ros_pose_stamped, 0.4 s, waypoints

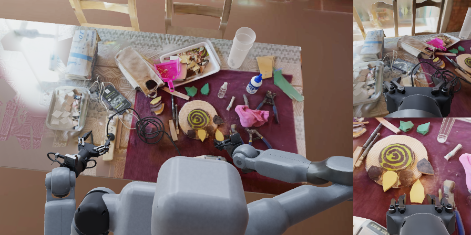R 385 -195 11, 44 23 -87, 46 -89 0, 57. L 299 342 193, 79 -20 -58, -23 -97 2, 89. Camera 21 7 1380, 31 2 -95, 10 -99 2
right_pose: {position: {x: 0.3845, y: -0.1951, z: 0.0111}, orientation: {x: -0.939, y: -0.230, z: -0.248, w: 0.060}}
right_gripper: {position: 0.0568}
left_pose: {position: {x: 0.2987, y: 0.3420, z: 0.1927}, orientation: {x: 0.883, y: -0.097, z: 0.456, w: 0.061}}
left_gripper: {position: 0.0894}

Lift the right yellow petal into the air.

right_pose: {position: {x: 0.3847, y: -0.1971, z: 0.0131}, orientation: {x: -0.938, y: -0.230, z: -0.252, w: 0.062}}
right_gripper: {position: 0.0000}
